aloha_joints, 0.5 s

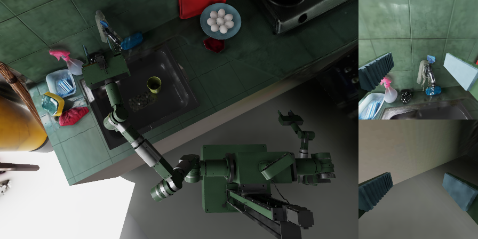R joints 83 -75 -80 -116 19 63 -2, 506 -408 -576, 75 0 -66, 0 -100 0, 86. L joints -110 72 127 -74 -22 -28 -134, 535 745 391, 94 35 0, 35 -94 0, 86. Torso joints 233. Base. Head 31 6. Camera 91 445 1131, 21 0 -98, -1 -100 0
[-1.912, 1.252, 2.208, -1.300, -0.389, -0.489, -2.331, 1.00, 1.457, -1.308, -1.398, -2.032, 0.328, 1.100, -0.035, 1.00, 0.233, 0.000, 0.000, 0.000, 0.548, 0.101]

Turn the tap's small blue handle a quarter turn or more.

done
